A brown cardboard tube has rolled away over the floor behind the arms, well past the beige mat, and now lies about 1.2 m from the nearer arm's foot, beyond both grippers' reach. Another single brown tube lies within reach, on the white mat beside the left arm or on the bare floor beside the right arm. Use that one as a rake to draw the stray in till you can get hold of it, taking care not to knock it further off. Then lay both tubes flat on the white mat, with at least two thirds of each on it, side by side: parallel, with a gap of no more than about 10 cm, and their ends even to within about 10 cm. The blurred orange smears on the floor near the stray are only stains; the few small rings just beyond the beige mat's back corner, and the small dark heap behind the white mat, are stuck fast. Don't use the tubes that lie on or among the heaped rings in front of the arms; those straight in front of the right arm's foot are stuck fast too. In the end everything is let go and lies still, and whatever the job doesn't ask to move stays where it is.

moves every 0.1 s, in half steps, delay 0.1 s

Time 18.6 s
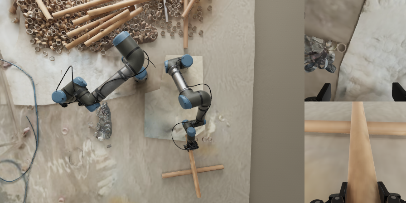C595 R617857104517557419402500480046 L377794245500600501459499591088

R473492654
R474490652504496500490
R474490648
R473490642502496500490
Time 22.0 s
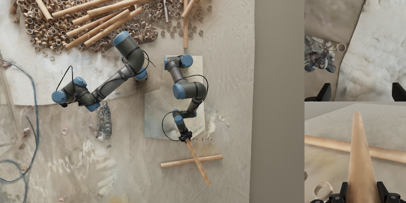C595 R605841127542543420412500453046 L377794245500600501459499591088

R456502411496482498490
R462502436496486498490
R475502462496490498490
R490500483
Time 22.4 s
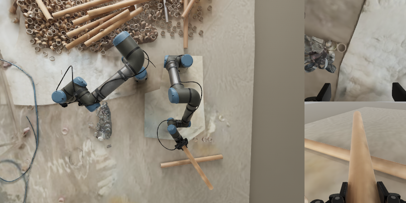C595 R598841112551541424417500444046 L377794245500600501459499591088

R496500496
hold
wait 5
R502530496508500505490
R507588491519500514490
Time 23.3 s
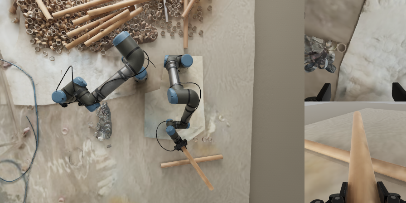C595 R597841110552540425418500443046 L377794245500600501459499591088

R509612489523500516490
R507574493513500511490
R502524498
hold
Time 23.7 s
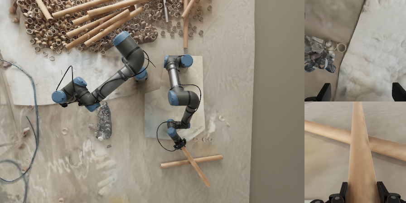C595 R598856109549551430418500443046 L377794245500600501459499591088

hold
hold
R499502508
R493502528
R483500557502500500490
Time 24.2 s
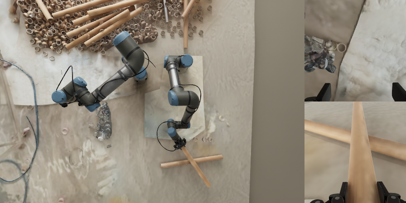C595 R598856110549552430418500443046 L377794245500600501459499591088

R472494588502498500490
R467494615502498502490
R465494639502496502490
R467494658
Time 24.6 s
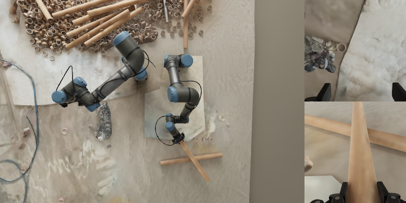C595 R593857127549553431419500442046 L377794245500600501459499591088

R468492670502496502490
R473492678
R479490679502496502490
R486490671
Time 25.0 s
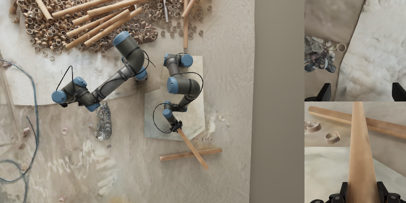C595 R588856158550555433420500440046 L377794245500600501459499591088

R491490656502496500490
R495490634
R498492602
R500494564
